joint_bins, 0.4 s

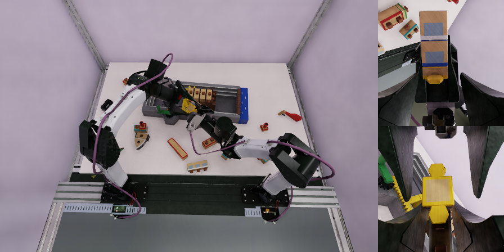R joints 49 89 35 57 4 -44, 324 8 206, 71 70 7, 47 -54 69, 31. L joints -24 97 90 -50 41 -67, 303 24 239, 11 -75 -65, 47 -54 70, 62. Camera -168 6 935, 48 2 -88, 2 -100 -2

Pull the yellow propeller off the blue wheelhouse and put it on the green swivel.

128 128 128 128 128 128 0 128 128 127 128 128 128 180
